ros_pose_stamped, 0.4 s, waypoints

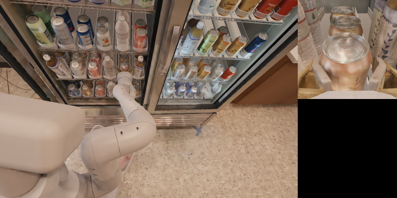R 720 -119 877, 95 15 -26, 15 -99 0, 84. Camera 22 -244 1650, 53 -6 -85, 8 -99 12
pose: {position: {x: 0.7204, y: -0.1188, z: 0.8769}, orientation: {x: -0.791, y: -0.061, z: -0.607, w: 0.047}}
gripper: {position: 0.0838}

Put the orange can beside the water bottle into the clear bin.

pose: {position: {x: 0.7209, y: -0.1176, z: 0.8772}, orientation: {x: -0.791, y: -0.061, z: -0.607, w: 0.047}}
gripper: {position: 0.0437}
